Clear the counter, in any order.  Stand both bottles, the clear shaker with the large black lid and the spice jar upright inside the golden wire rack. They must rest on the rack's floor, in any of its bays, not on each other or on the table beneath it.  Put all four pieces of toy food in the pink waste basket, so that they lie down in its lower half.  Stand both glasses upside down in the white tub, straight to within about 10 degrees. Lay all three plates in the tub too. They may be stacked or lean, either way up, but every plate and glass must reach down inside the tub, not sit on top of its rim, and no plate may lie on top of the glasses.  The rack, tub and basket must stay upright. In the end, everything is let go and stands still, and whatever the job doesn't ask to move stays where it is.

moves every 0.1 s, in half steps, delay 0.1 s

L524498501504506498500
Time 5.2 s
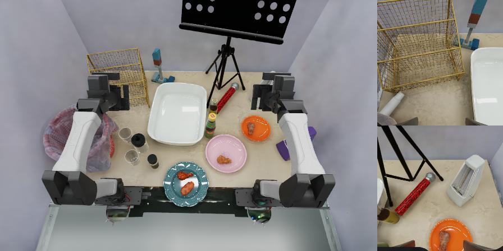C561 R577681375501567575600501498074 L426684377504567574600498497074

L550494499508514498500
L574498496512520495500
L588508489512524493500
L579524483506520492500
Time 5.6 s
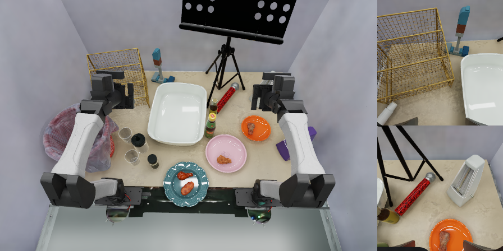C561 R577681375501567575600501498074 L434680379511560579599497489074

L579540479504522492487
L583544477504524492487
L581544473504524494500
L582544471504524492500
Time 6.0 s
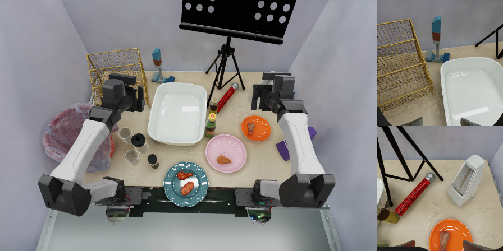C561 R577681375501567575600501498074 L447680378523552582597495476061

L582546469506526492500
L578548467506524492500
L578552463504526494500
L580552459506526494500
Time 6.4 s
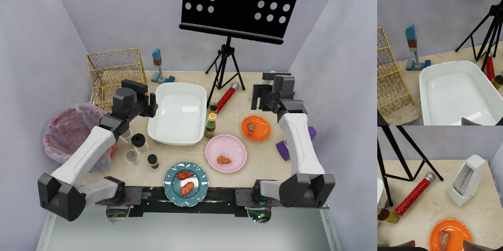C561 R577681375501567575600501498074 L461682376537542583592493462062

L574552460504526494500
L574552456504526496500
L574552456506526496500
L571552454506524496500
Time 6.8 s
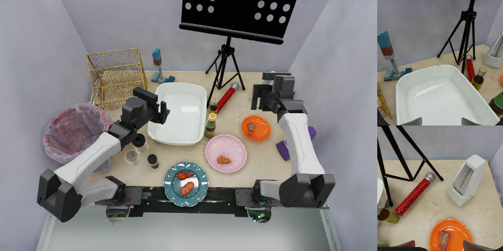C561 R577681375501567575600501498074 L475685372551532580585493448062

L567556452506524498500
L567560450506524498500
L565562452504524500500
L565572452502522504500
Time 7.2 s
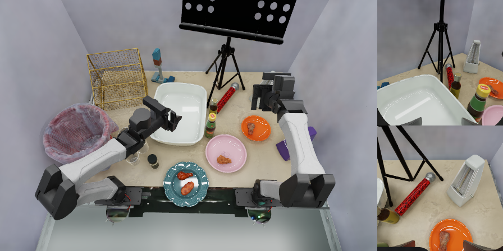C561 R577681375501567575600501498074 L487685366563519575577493437062

L567576452504522506500
L561574454504522506500
L554576465502516508500
L547572475501512510500
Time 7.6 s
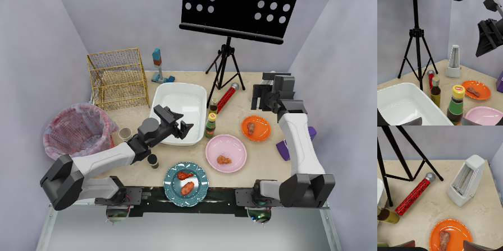C561 R577681375501567575600501498074 L501687359575508566566495425062

L541570480501510512500
L531566484501508512500
L515558489499504512500
L510556495497502512500
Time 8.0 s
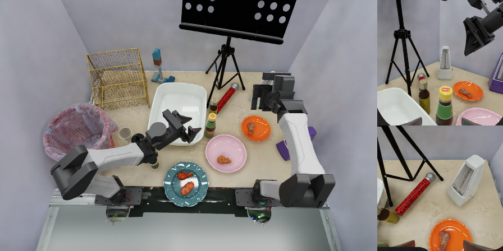C561 R577681375501567575600501498074 L509691357579505561561497421062

L510550499497500510500
L512550501495502510500
L514544501497502510500
L516534503498502508500
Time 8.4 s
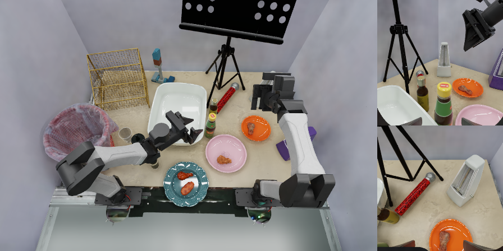C561 R577681375501567575600501498074 L511695357579507561561498421062

L518524505
L520522505
L516520503
L510520499
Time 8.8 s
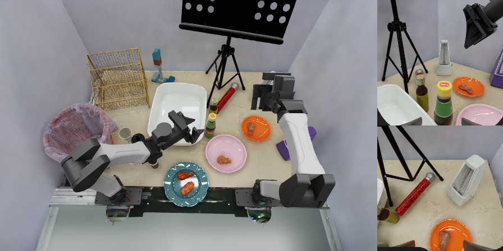C561 R577681375501567575600501498074 L513696359579508560561498421062

L508518498
L506518498
L506518498
L506518498
L506518496
L506518496
L506516498
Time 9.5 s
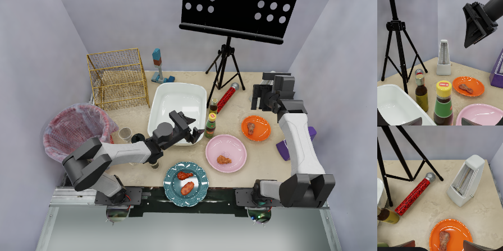C561 R577681375501567575600501498074 L513697359579508560560498420062

L504514498
L504514498
L504512498
L504512498
L504512498
L504512498
L504512498
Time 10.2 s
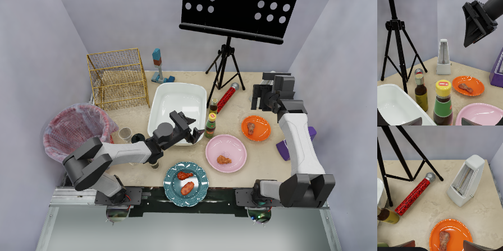C561 R577681375501567575600501498074 L513697359580508560560498420062

L502510500
L500506500
hold
hold
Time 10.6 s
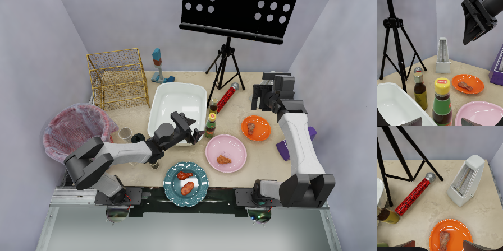C561 R577681375501567575600501498074 L514698358580510560560499420062

hold
L517496511
L531490520
L540486528
L540490528
L523498519
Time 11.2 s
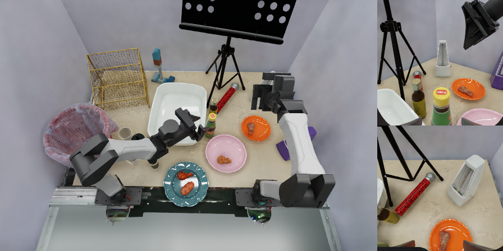C561 R577681375501567575600501498074 L519696362580508560560499420062

L521504517
L519504517
L523502519
L513502511
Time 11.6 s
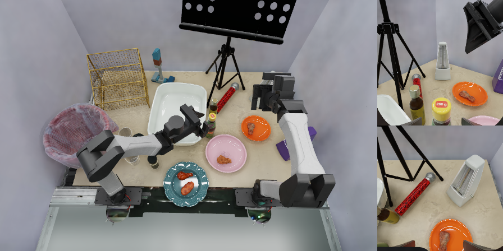C561 R577681375501567575600501498074 L523695365580508560560499420062

L511502509
L511504509
L513504511
L513506511498500500500
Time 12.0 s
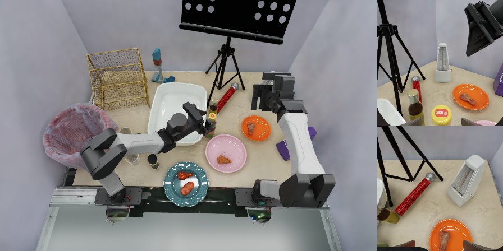C561 R577681375501567575600501498074 L526694367580508560560499420062

L513504511
L511506509
L506502506
L502502504
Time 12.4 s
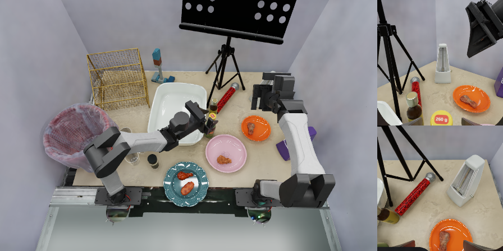C561 R577681375501566575600501498074 L528694368580508560560499420062

L500504502
L500506502
L500506502
L500508502
L500506500
L498508502
L500506500
L500506500
L498506502
L498506502
L500506500
L500506500
L498506502
L498506502
L498506500
L500506500
L500506500
L498506502
L500506500
L498506500
L498506502
L500506500
L500506500
L498506502498500502460
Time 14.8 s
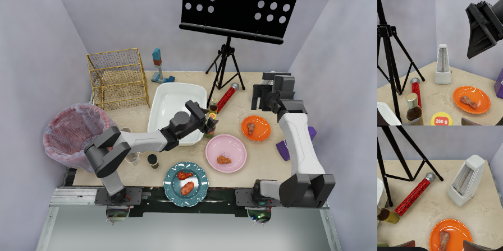C561 R577681375501566575600501498074 L528694369580508560560499420062

L498506500498500502460
L500506500498500502460
L500506500498500502470
L500506500498502502471
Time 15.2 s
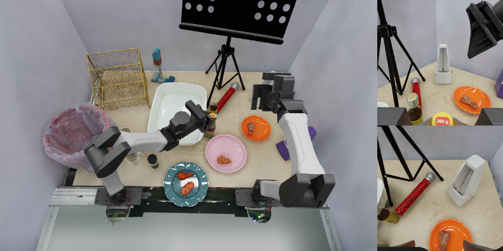C561 R577681375501566575600501498074 L528694369580508560560499420030

L500506500498502502471
L500506500
L500506500
L500506500
L498506502
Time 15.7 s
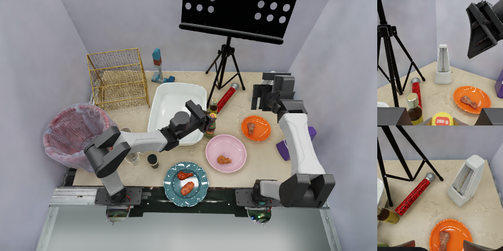C561 R577681375501566575600501498074 L528694369580508560560499420030

L500480502502500496490
L502454502504500492490
L506416504507500488490
L508380504513500481490
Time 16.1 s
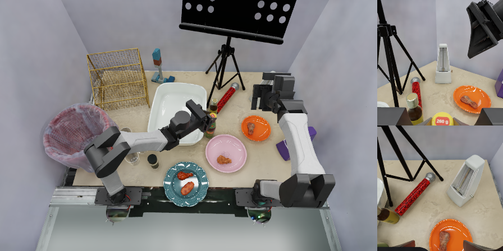C561 R577681375501566575600501498074 L528694369580509560560499420030

L512340499515500477490
L510342497517500475490
L506344496518500471490
L508316492518500471490
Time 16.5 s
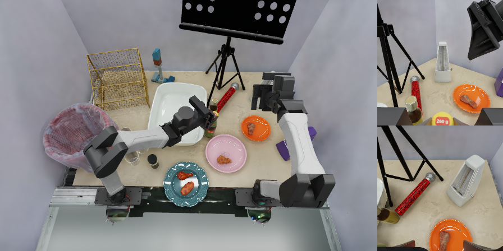C561 R577681375501566575600501498074 L530691370579513559560499420030

L504336492517500475490
L502348492518500473490
L500326492518498471490
L496344492517498475490
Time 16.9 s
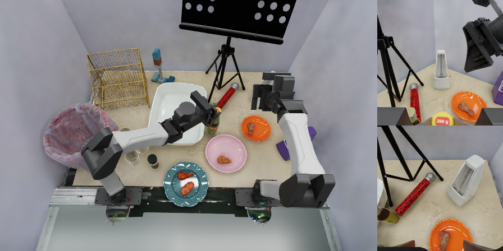C561 R577681375501566575600501498074 L532684369580512559559499420030

L494352492518498473490
L493326490518498471490
L491340490516498473490
L491346490518498471490
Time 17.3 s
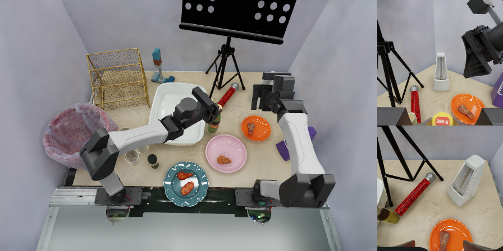C561 R577681375501566575600501498074 L533678370580514559559499420030

L468332498518492471490
L468348496516492473490
L472354496516494473490
L456334505518488471490
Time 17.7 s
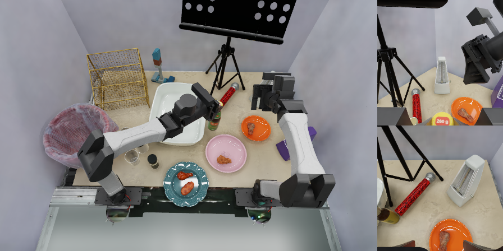C561 R577681375501566575600501498074 L532673369579513560560500420030

L458346504516490473490
L464354500516492473490
L445352511516486473490
L445366511517486475490
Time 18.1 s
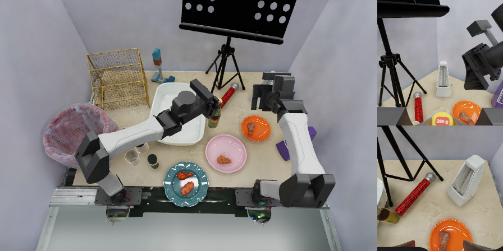C561 R577681375501566575600501498074 L530667369578512561561500421030

L425358520516482473490
L439364516516484473490
L429360516517482475490
L444366507516486473490
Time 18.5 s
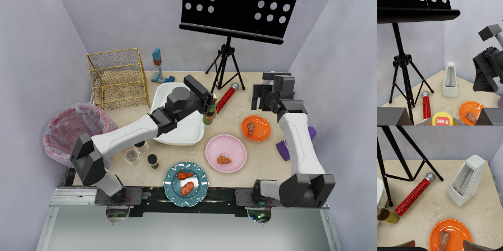C561 R577681375501566575600501498074 L524664373575512566566500425030

L429364512517484475490
L438370510517486475490
L423368514517482475490
L438372510517486475490
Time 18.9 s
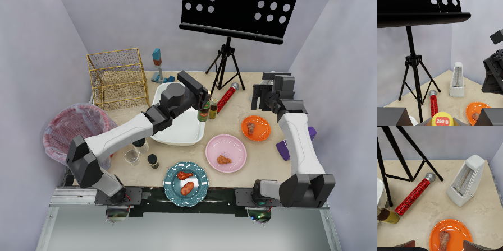C561 R577681375501566575600501498074 L518661375571513569570500429030

L426370510517484475490
L415366515517480475490
L426372508519484475490
L419368513521480475490
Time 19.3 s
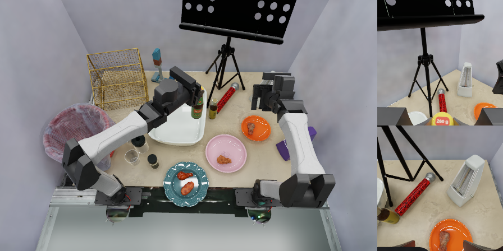C561 R577681375501566575600501498074 L512659378567514573574500433030

L415370513519480477490
L401372516517476479490
L418376509519482477490
L418374509521480477490
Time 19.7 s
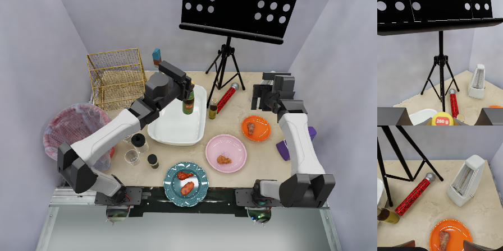C561 R577681375501566575600501498074 L500655383559515580580500441030

L416376507521482479490
L403378512519478481490
L393376512521476481490
L422380500523484481490
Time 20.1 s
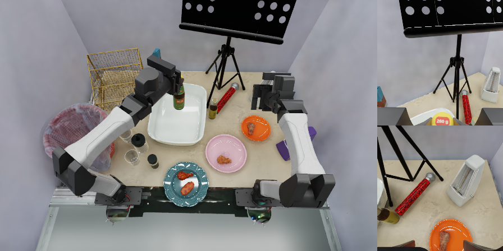C561 R577681375501566575600501498074 L489653388550516585586500449030

L428380496523484481490
L422384498521484483490
L404384504521480483490
L398382506523478485490
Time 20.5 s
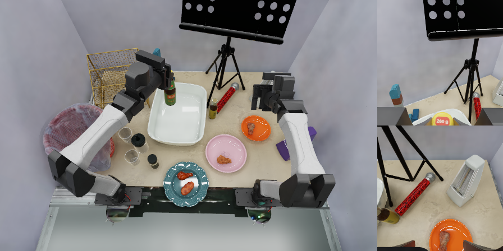C561 R577681375501566575600501498074 L481650391544516588589499455030

L400378502523478485490
L402378500523478487490
L404382500525480487490
L404386502525480487490
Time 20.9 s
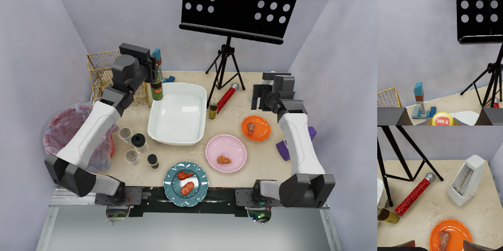C561 R577681375501566575600501498074 L466647397532517593595499468030

L406392499523480489490
L412396499522482491490
L414398503522482493490
L414404507522482493490
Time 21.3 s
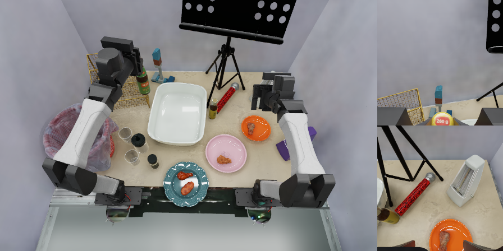C561 R577681375501566575600501498074 L451642401520516597598499480030

L418416511520482495490
L417428515516480495490
L417434515514480497490
L419430515516482497490
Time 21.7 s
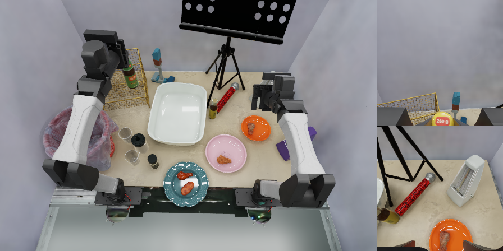C561 R577681375501566575600501498074 L437636404509514599600499491030

L417428515518482497490
L415424515518482499490
L419426513518482499490
L419432517518482501490
